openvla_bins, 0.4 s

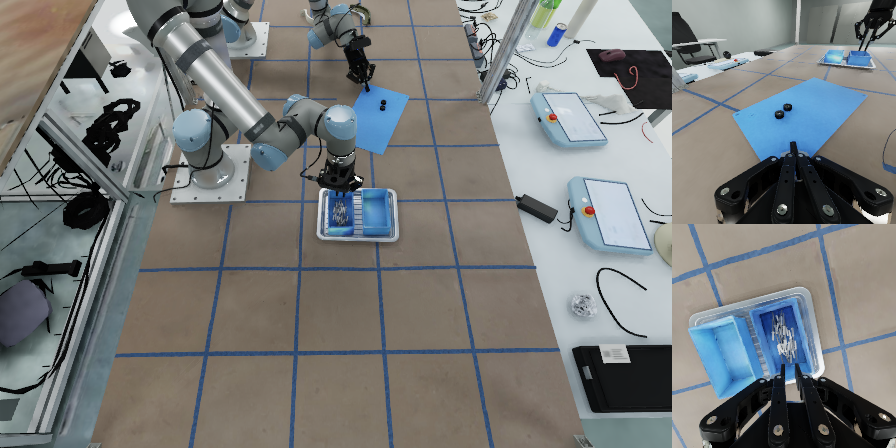R 16 -99 1092, 1 48 88, -97 -22 13, 18. L 127 -547 1410, 36 92 13, -90 38 -21, 0. Camera 993, 0 -48 -88

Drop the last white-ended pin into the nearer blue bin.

128 123 119 128 127 129 167 128 123 119 128 128 128 115
